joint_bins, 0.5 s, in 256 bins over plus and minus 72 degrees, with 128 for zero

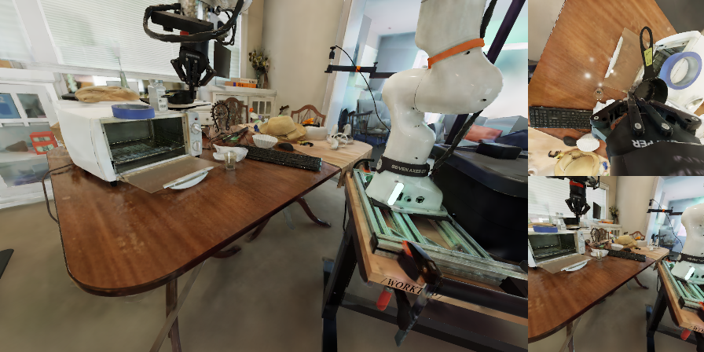R joints 36 15 -27 -102 6 125 87, 654 130 274, 15 1 -99, 97 18 15, 3. Camera 263 657 310, 24 -87 -43, -95 -30 7

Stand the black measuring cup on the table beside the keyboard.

127 118 126 108 122 138 131 0
